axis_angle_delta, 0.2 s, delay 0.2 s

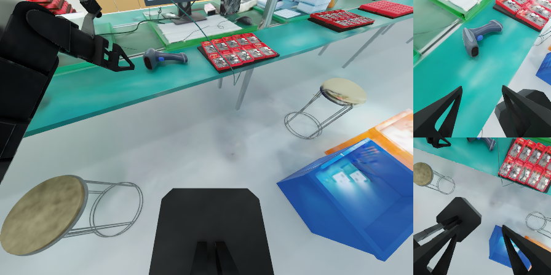R 482 -139 329, 21 31 -93, 72 -69 -6, 79. L 618 303 96, 60 -29 -74, -44 -90 0, 74. Base. Camera 217 25 305, 50 0 -87, 0 -100 0

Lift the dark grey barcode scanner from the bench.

right position: 0.0 0.0 0.0; gripper: 8.0
left position: 0.0 0.0 0.0; gripper: 7.5
base: 1.3 -1.5 1.3
